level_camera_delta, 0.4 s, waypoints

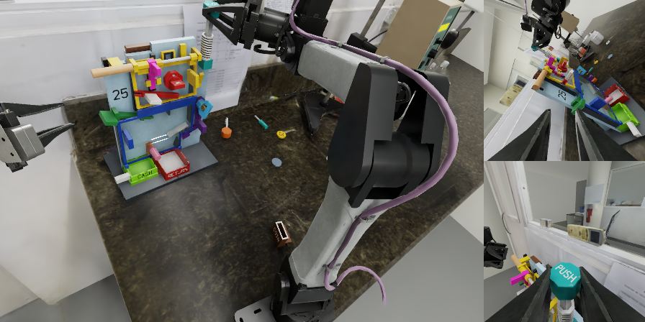R -15 206 546, -99 -1 15, 15 1 99, 30. L -226 331 337, 72 2 69, 37 83 -41, 28. Camera 597, 15 74 66, 98 -20 0

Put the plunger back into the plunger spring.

R500504502500500501470 L501499500501500501499
